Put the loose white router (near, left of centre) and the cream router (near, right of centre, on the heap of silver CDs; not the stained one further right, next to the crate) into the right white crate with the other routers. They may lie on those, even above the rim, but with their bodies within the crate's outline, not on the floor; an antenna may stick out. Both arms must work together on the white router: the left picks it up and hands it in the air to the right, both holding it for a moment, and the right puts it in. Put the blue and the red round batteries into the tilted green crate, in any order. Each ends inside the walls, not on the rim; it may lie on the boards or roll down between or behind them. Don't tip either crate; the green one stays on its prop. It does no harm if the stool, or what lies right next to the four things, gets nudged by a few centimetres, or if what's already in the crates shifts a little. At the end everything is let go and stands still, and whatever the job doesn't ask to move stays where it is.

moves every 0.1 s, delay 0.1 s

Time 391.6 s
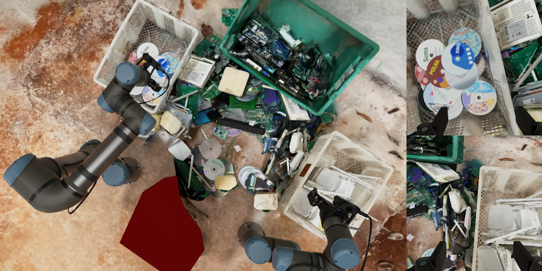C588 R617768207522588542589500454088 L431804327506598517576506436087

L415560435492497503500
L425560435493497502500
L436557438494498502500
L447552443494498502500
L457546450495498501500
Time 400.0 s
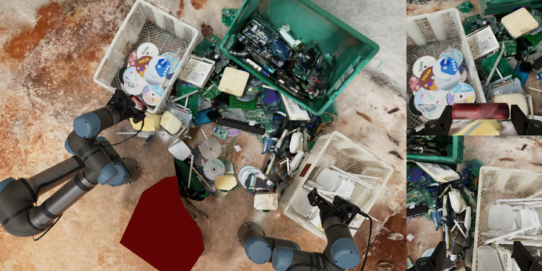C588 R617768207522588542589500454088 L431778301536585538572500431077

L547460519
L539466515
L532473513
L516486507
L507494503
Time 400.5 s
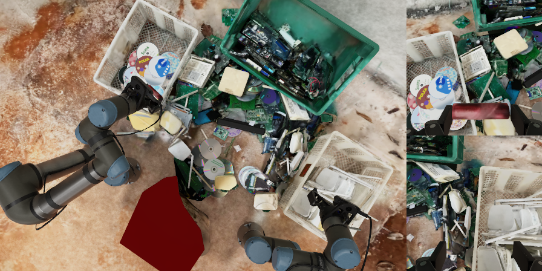C588 R617768207522588542589500454088 L449762308536585538572500431077

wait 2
L503498502
L511495507
L524489516
L538484525
L551482533
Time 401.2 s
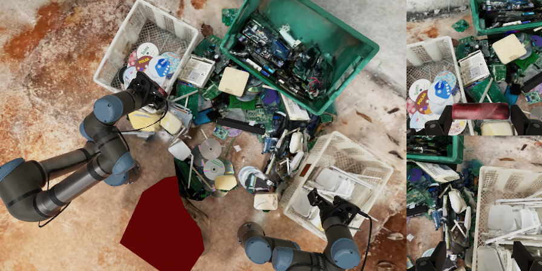C588 R617768207522588542589500454088 L455759312536585538572501431077

L562483541
L572488548
L581494554
L588502559
L593512562
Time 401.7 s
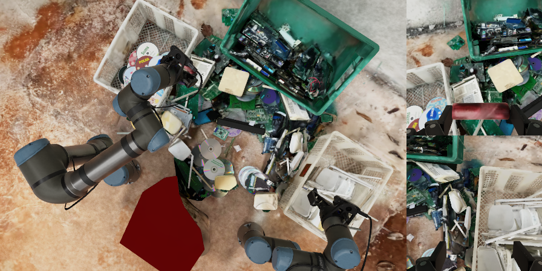C588 R617768207522588542589500454088 L486754333536585539572501431077

L596524565
L596536565
L593548564
L587557560
L580565556
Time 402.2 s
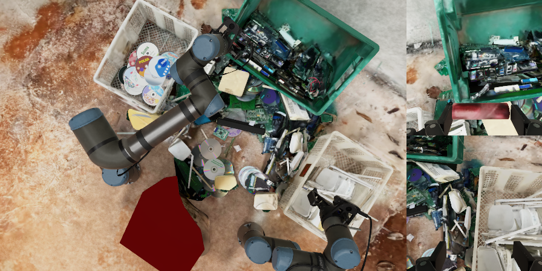C588 R617768207522588542589500454088 L530768361536585539572501431077

L572569551
L562571545
L552569538
L542564532
L532554524
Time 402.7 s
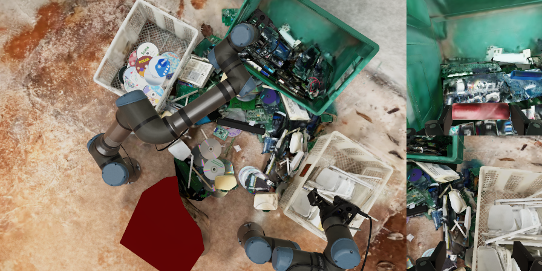C588 R617768207522588542589500454088 L559798382536585539572501431077

L523542518
L513526510
L506513505
L501504502
L500502501
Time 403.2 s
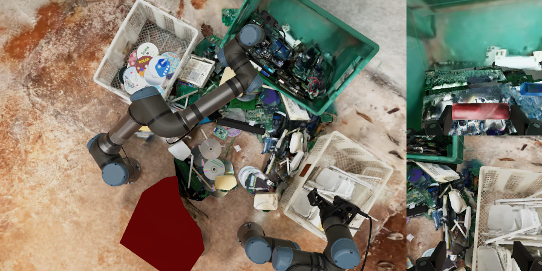C588 R617768207522588542589500454088 L567812388536585539572501431077

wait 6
L500503501
L500505500
L500505500
L500505500
L501502500
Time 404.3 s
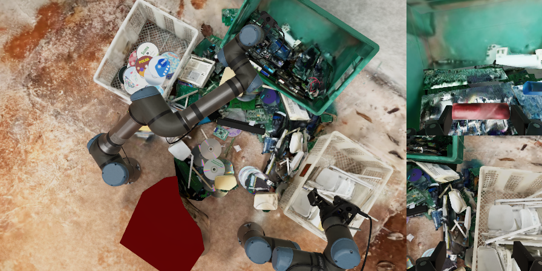C588 R617768207522588542589500454088 L567814388536585538572501431077

L500503500
L500503500
L500503500
L501502500
L500503500
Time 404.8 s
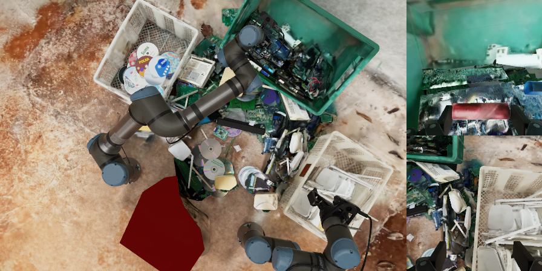C588 R617768207522588542589500454088 L567815388536585538572501431077

L500503500
L500503500
L500502500
L500502500
L500503500
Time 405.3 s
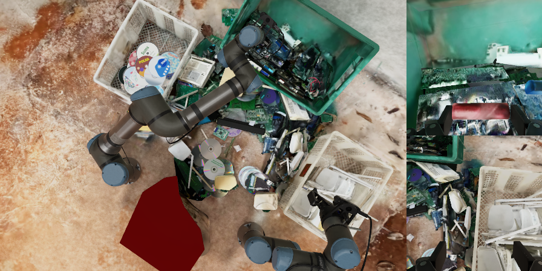C588 R617768207522588542589500454088 L567816388536585538572501431077

L501501500
hold
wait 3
L500500500500500500514
L500500500500500500511
L500500500500500500511
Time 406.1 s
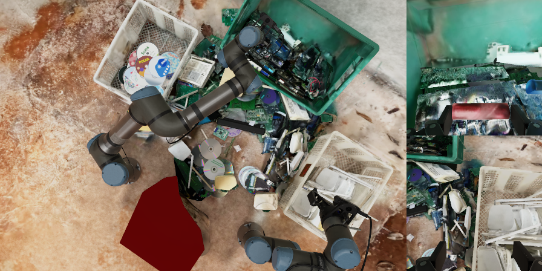C588 R617768207522588542589500454088 L567817388536585538572501431078

L500500500500500500509
L497488497
L495476495
L488456489499499499460
L484444485499498498460
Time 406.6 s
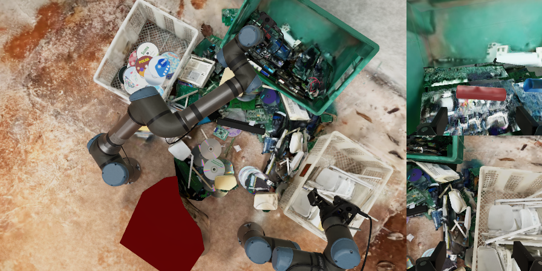C588 R617768207522588542589500454088 L566813387536585538572501431088

L474442477497494497460
L467449473495490497460
L461455469493487496474
L459457468493486495484
L458459466492486495493
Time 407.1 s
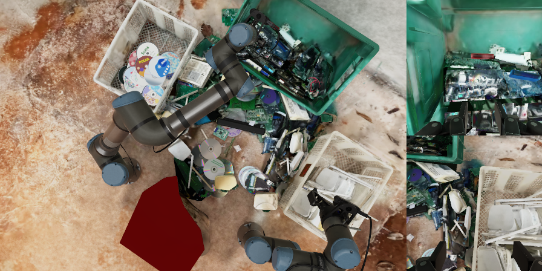C588 R617768207522588542589500454088 L553791377535586537581493441036

L458458466492485495500
L459459467492486495500
L459460467493486495500
L466466473494489495500
L472473478495490496500
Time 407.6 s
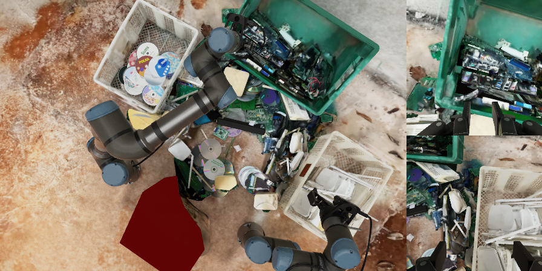C588 R617768207522588542589500454088 L534773362533588534591480463032

L486485488497495498500
L493492495
L499497499
hold
hold
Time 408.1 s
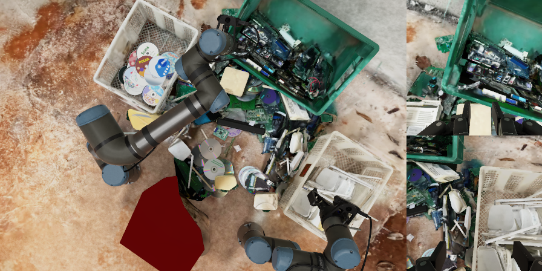C588 R617768207522588542589500454088 L529768358533589533592477469032

hold
R496504504499498500500
R485515515497490499500
R468532529494480498500
R449548541490469496500
R431562545488461495500
R415573542486454494500
R402582532486449494500
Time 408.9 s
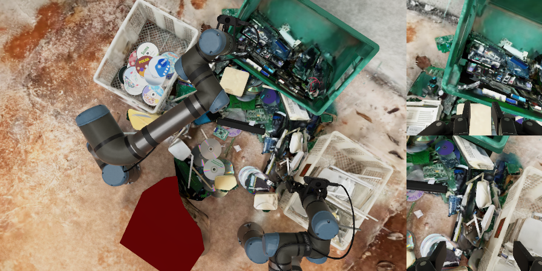C588 R596787222510592537600492495088 L529768358533589533592477469032

R394586517485445493500
R392588500486443493500
R397586483487443492500
R407581469488444493500
R422573459488448493500
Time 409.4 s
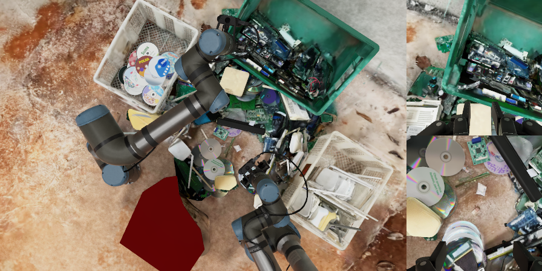C588 R549826224496598517565490575088 L529768358533589533592477469032

R438563456490454494500
R454551458492462494500
R469538466494471496500
R483523478496483497500
R494510490498493499500
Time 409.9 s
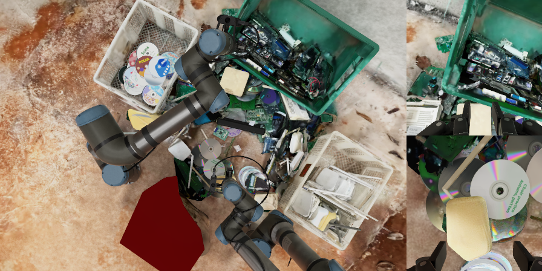C588 R525851207499600501508499600088 L529768358533589533592477469032

R499502497
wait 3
R499504499
R498508498
R498511497500501500500
R498511497
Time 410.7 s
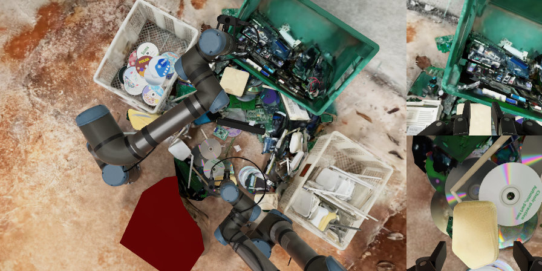C588 R524854205500600500504500600088 L529768358533589533592477469032

R498511497500502500500
R497511498
R498509498
R499509499
R500508499
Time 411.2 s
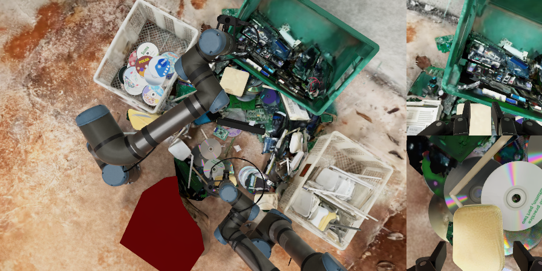C588 R523858204500600500506500600088 L529768358533589533592477469032

R500509500
R500508500
R499507500
R500506500
R500506500
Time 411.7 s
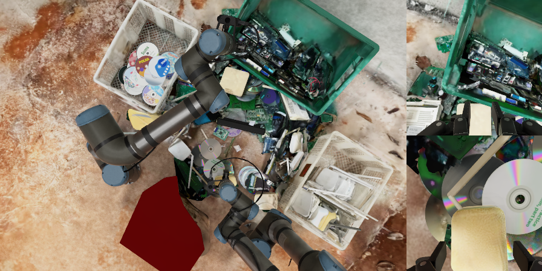C588 R523862204500600500506500600088 L529768358533589533592477469032

R500506499
R500505500
R500504500
R500504500
R500504500
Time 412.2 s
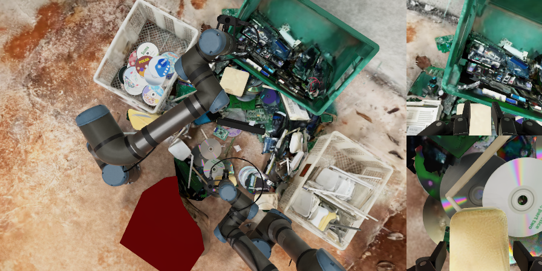C588 R523864204500600500506500600088 L529768358533589533592477469032

R500503500
R500503500
R500503500
R500504500
R500503500
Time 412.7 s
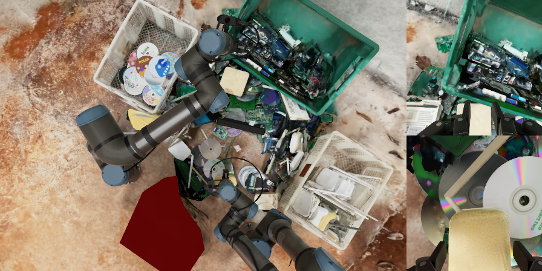C588 R523865204500600500506500600088 L529768358533589533592477469032

R500503500
R500503500
R500503500
R500503500
R500502500500501500460
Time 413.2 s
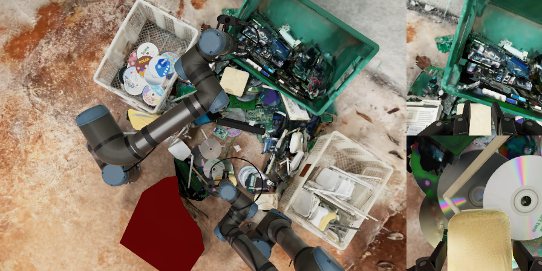C588 R523866204500600500506500600088 L529768358533589533592477469032

R500501499500501500460
R500499500500501500460
R500499499500500500460
R500499500500500500460
R499499500500500500460
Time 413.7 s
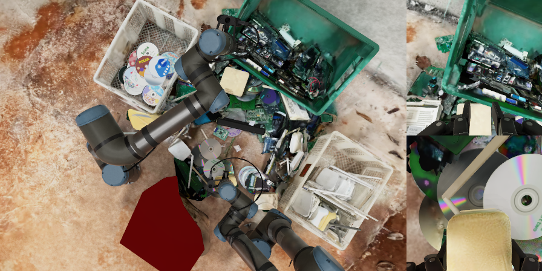C588 R524867204500600500507500600076 L529768358533589533592477469032

hold
hold
hold
R499488501
R499476501
R500455501
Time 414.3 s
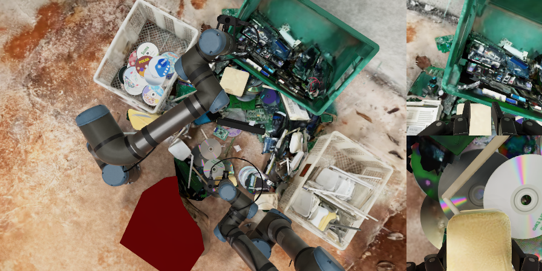C588 R523864204500600500507500600076 L529768358533589533592477469032

R500445500
R506437500
R512439499500501500490
R526443497500502498490
R535448496500503497490
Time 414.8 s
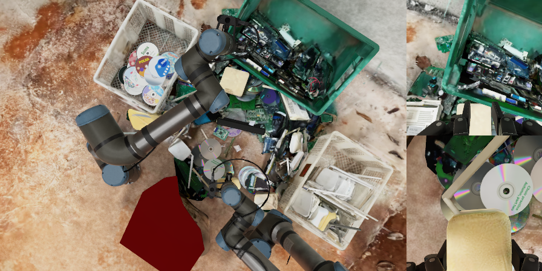C588 R526839203501600499508500600076 L529768358533589533592477469032

R546455495500504496490
R550459494500505496490
R552462494499505496490
R552462494499505496490
R552463494499505496490
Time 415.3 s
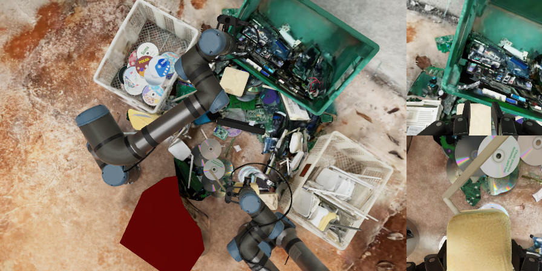C588 R547819201507600498514501599076 L529768358533589533592477469032

R553463493500505496490
R553463494500505496490
R553462494500505496490
R552462494499505496490
R552462493499505496490
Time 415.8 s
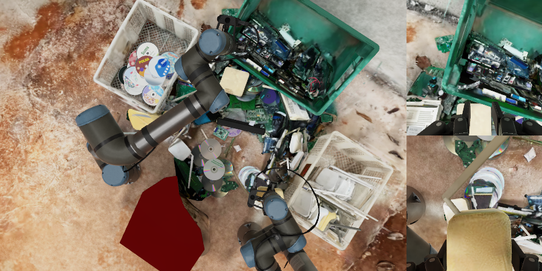C588 R571802198513599496522500597076 L529768358533589533592477469032

R552464493499505496490
R551464493499505496490
R542471495499504496490
R534476496500503497490
R518488498
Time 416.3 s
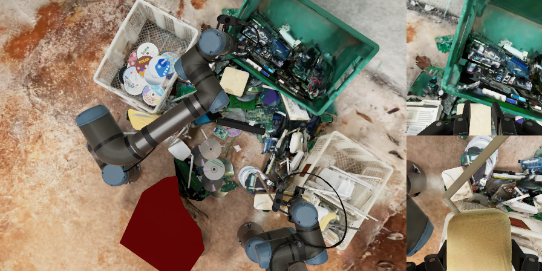C588 R593787195519598494530500596076 L529768358533589533592477469032

R508495499
hold
hold
R504504501
R516514502
R534527501
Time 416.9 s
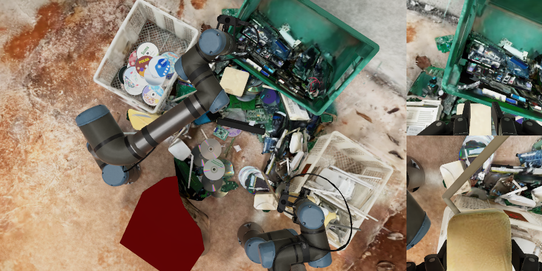C588 R597785194519598494530500595076 L529768358533589533592477469032

R552540497500500501490
R564548488
R571553476
R569552466
R562547460
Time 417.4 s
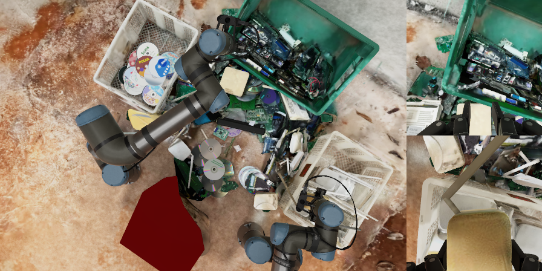C588 R623805189519598494530500595076 L529768358533589533592477469032

R547537461499500499490
R529524472
R513511486
R504503497
hold
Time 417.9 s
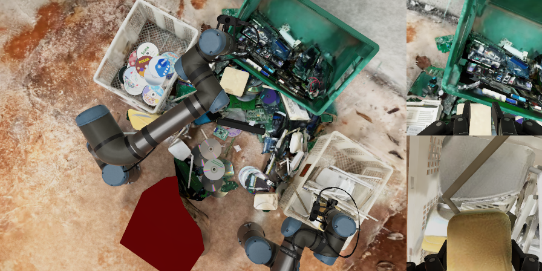C588 R639817177519598494530500595076 L529768358533589533592477469032

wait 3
R500502500
R500503500
R500505499
R500504500
R500504499
R500504500
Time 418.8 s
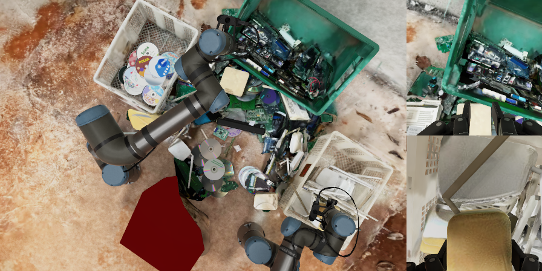C588 R639819177519598494530500595076 L529768358533589533592477469032

R500504500
R500503500
R500503500
R500503499
R500503500
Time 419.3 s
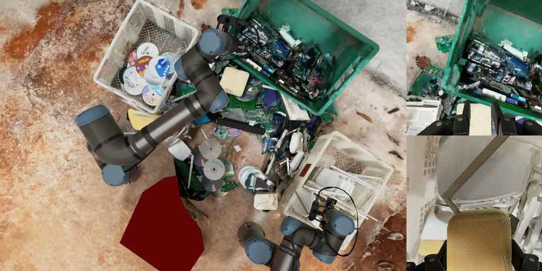C588 R639820177519598494530500595076 L529768358533589533592477469032

R500503500
R500503500
R500504499
R500503499
R500503500
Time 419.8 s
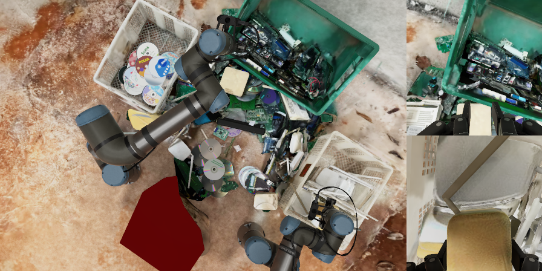C588 R639821177519598494530500595076 L529768358533589533592477469032

R500502500
hold
hold
hold
hold
R500500500500500500514
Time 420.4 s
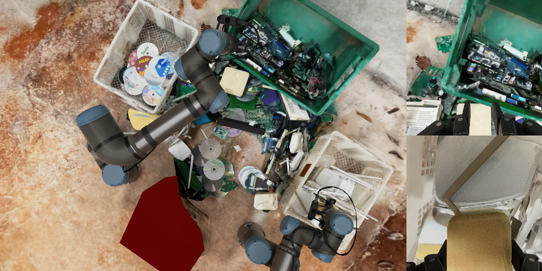C588 R639822177519598494530500595076 L529768358533589533592477469032

R500500500500500500512
R500500500500500500512
R500500500500500500506
R498488501
R497476501
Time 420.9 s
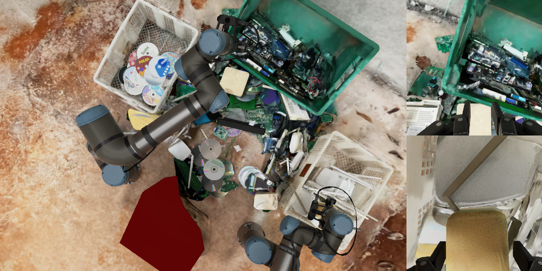C588 R639822177519598493530500595087 L529768358533589533592477469032

R494457504501500500460
R492447506501500501460
R483443513502502504460
R476446519503504507476
R467453526505505510492
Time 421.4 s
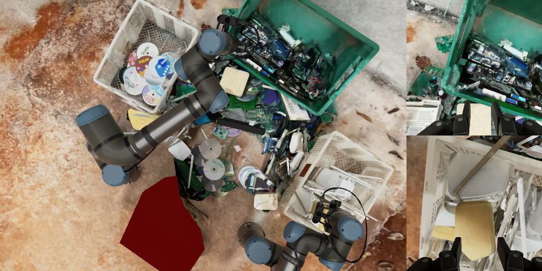C588 R634801180516599495532500595049 L529768358533589533592477469032

R464456530505505511500
R462459531505506512500
R463459531505506512500
R463459531505506512500
R462458532505506512500
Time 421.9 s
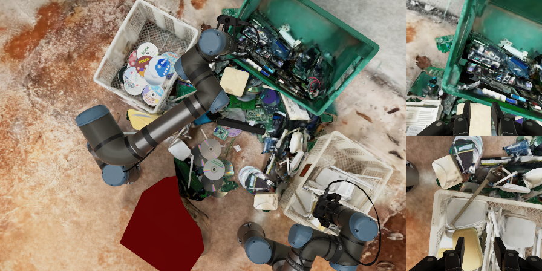C588 R618782193498600502540499592044 L529768358533589533592477469032

R463459531505506512500
R463460530506506512500
R470467524505505510500
R476473519503504508500
R488486510501502504500
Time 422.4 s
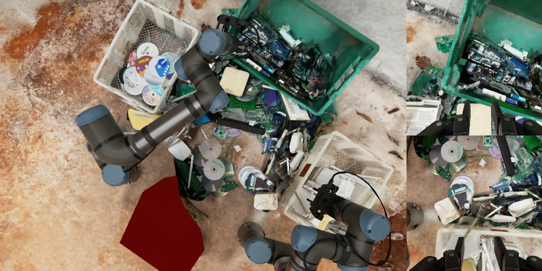C588 R603764206482598511548499587044 L529768358533589533592477469032

R494494505
hold
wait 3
L502503496
L507511482498500501500
L513523460495500501500
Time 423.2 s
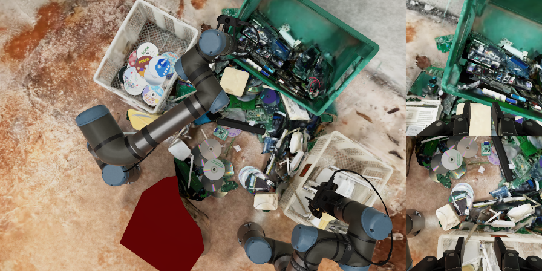C588 R600762208479597512549500587044 L529769357533589532592477469032

L517536438492500502500
L517546418490499503500
L513555403488499505500
L505562390488498507500
L494569382488498509500
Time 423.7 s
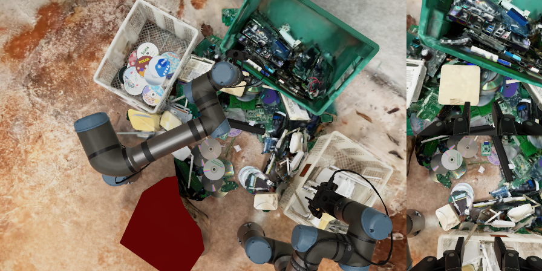C588 R600762208479597512549500587044 L535788324528594520594478474032

L481571378489497510500
L466573380489497511500
L452572386491497512500
L440571395493497513500
L433566407495496514500
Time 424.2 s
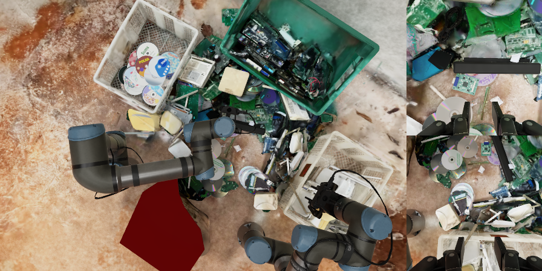C588 R600762208479597512549500587044 L522821270510599504598491481032

L428561421497496513500
L428554436499496512500
L432546451500497510500
L442537465500498509500
L455528477501498507500
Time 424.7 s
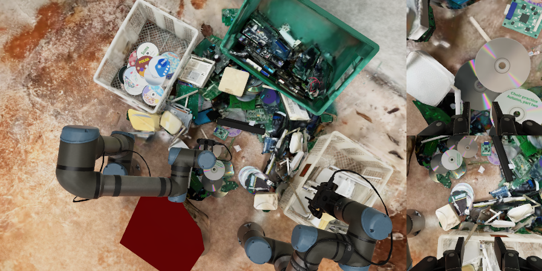C588 R600762208479597512549500587044 L490847238491600501599509486032

L472517487501499504500
L488507494
L497502499
hold
hold
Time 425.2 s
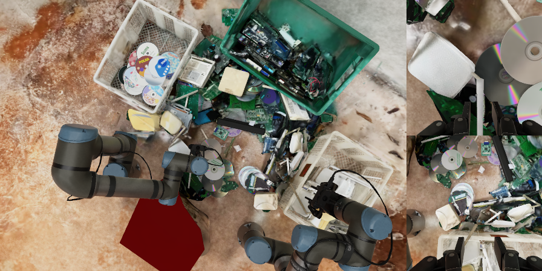C588 R600762208479597512549500587044 L481853234486599502598514488032

hold
L499504499
L499508498
L499511497
L499512498
L499511498
L499510498
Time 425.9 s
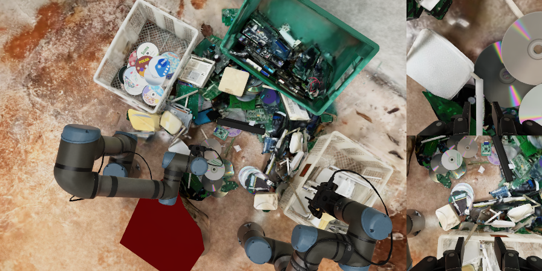C588 R600762208479597512549500587044 L481856233486599502598514488032

L499509498
L498508499
L498508500
L499507500
L499507500
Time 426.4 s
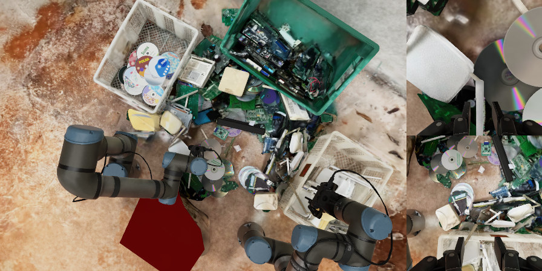C588 R600762208479597512549500587044 L480860232486599502598514488032

L499506500
L499505500
L499504500
L499504500
L499504500
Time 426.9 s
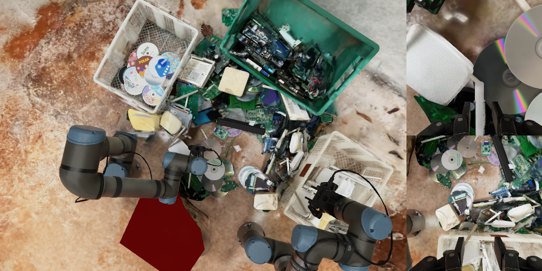C588 R600762208479597512549500587044 L480862232486599502598514488032

L499504500
L499504500
L499504500
L499504500
L499503500
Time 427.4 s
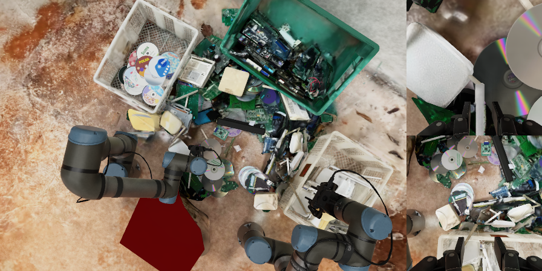C588 R600762208479597512549500587044 L480863233486599502598514488032

L499503500
L499503500
L499504500
L499504500
L500503500
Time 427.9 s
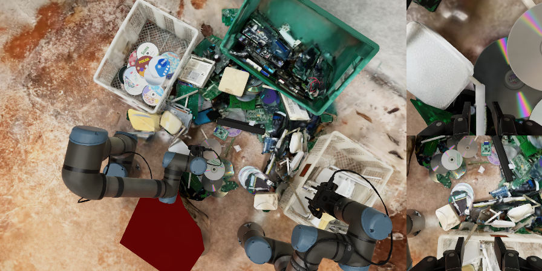C588 R600762208479597512549500587044 L479864233486599502598514488032

L500501500500500501469
L500500500500500500469
L500500500500500500469
L500500500500500500483
L500500500500500500488
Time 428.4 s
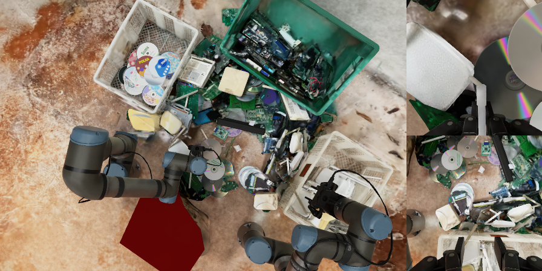C588 R600762208479597512549500587044 L479865233486599502598514488012

L500500500500500500488
L501500500500500500488
hold
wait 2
L502499505
L503498511
